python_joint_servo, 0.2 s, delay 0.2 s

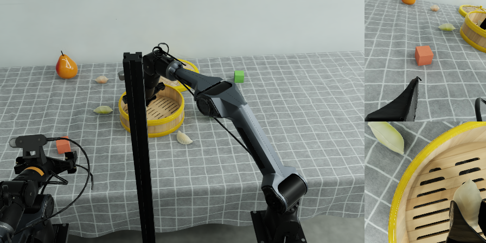R joints 37 142 -130 -2 61 7, 458 50 53, 32 19 -93, 49 -87 -1, 22. L joints -7 0 1 -4 27 -6, 169 275 111, 89 -15 -44, -9 -99 14, 100. Camera -612 -3 862, 77 -6 -64, -8 -100 0
right.servo_j([0.639, 2.487, -2.264, -0.030, 1.071, 0.128])
right.gripper.move(0.022)
left.servo_j([-0.129, 0.004, 0.014, -0.064, 0.468, -0.110])
left.gripper.move(0.100)

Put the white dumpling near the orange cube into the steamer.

right.servo_j([0.645, 2.525, -2.257, -0.039, 1.034, 0.139])
right.gripper.move(0.046)
